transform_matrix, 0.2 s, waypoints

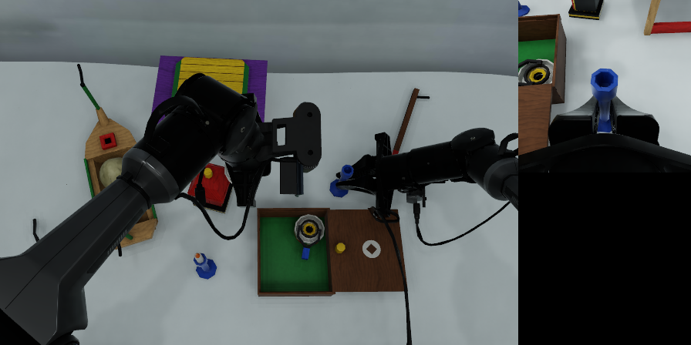R 443 -120 44, 3 76 -64, 100 -5 0, 11. L 405 31 201, 18 -19 -97, 98 5 17, 10. Camera 163 18 791, 36 2 -93, 6 -100 0
right matrix: 0.031 0.999 0.034 0.443 0.643 -0.046 0.764 -0.120 0.765 -0.002 -0.644 0.044; gripper: 0.011
left matrix: -0.015 0.984 0.180 0.405 0.981 0.049 -0.189 0.031 -0.194 0.173 -0.966 0.201; gripper: 0.010

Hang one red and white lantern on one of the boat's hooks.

right gripper: 0.000
left matrix: -0.185 0.951 0.247 0.439 0.926 0.253 -0.279 0.036 -0.328 0.178 -0.928 0.217; gripper: 0.000
